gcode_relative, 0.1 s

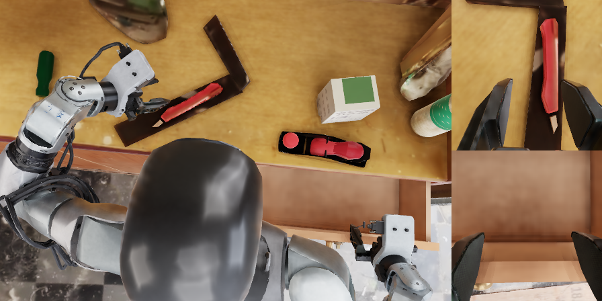R 54 -319 145, 53 2 -85, 3 -100 0, 71. L 258 138 251, 39 -59 -71, -80 -60 5, 42. Camera 64 -13 863, 16 2 -99, 13 -99 0

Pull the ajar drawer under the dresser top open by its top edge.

T1 G91 G1 X4.6 Y-0.2 Z12.7 A-0.4 B0.1 C0.1 S70.2
T2 G91 G1 X-1.0 Y-2.9 Z-2.9 A-0.2 B-0.1 C0.0 S41.1
